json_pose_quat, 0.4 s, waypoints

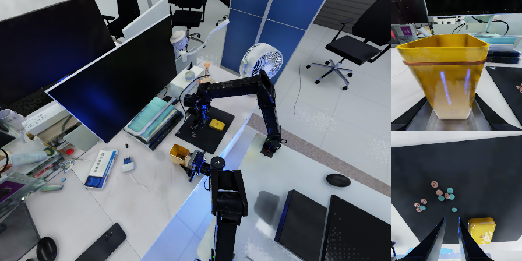R 379 -186 38, -3 0 -100, -4 -100 0, 23. L 343 42 38, 98 12 -15, 13 -99 0, 58. Camera 153 222 735, 29 -44 -85, -83 -55 0
{"right": {"position": [0.379, -0.186, 0.038], "rotation": [0.002, -1.000, 0.020, 0.013], "gripper": 0.023}, "left": {"position": [0.343, 0.042, 0.038], "rotation": [0.042, -0.756, -0.046, -0.651], "gripper": 0.058}}

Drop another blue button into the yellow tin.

{"right": {"position": [0.382, -0.189, 0.014], "rotation": [0.000, -1.000, 0.021, 0.013], "gripper": 0.022}, "left": {"position": [0.342, 0.041, 0.032], "rotation": [0.041, -0.761, -0.033, -0.647], "gripper": 0.018}}
